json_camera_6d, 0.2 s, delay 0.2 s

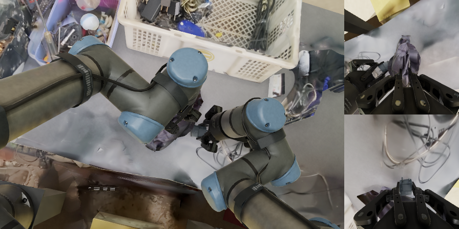R 92 56 868, -36 19 91, -17 95 -26, 37. L 10 -3 801, -7 28 96, -84 -53 10, 18. Camera 849, 16 -23 -96
{"right": {"position": [0.092, 0.056, 0.868], "rotation": [0.916, 0.247, 0.315, -0.167, 0.951, -0.261], "gripper": 0.037}, "left": {"position": [0.010, -0.003, 0.801], "rotation": [-0.538, 0.799, -0.270, -0.841, -0.533, 0.097], "gripper": 0.018}}

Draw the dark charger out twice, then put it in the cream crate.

{"right": {"position": [0.092, 0.056, 0.868], "rotation": [0.916, 0.247, 0.315, -0.167, 0.951, -0.261], "gripper": 0.000}, "left": {"position": [0.011, -0.005, 0.796], "rotation": [-0.537, 0.798, -0.274, -0.841, -0.533, 0.097], "gripper": 0.000}}
